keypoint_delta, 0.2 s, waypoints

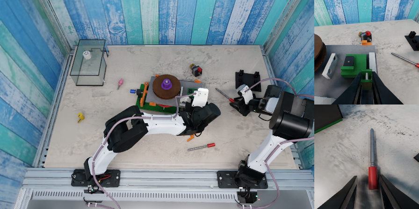R 367 929 539, -55 62 56, 73 3 68, 33. L 166 826 501, 15 38 91, 99 -1 -16, 14. Camera 949, -1 87 49, 100 2 0

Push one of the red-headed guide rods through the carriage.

R500504504503502501511500506 L500500500486500502514499498
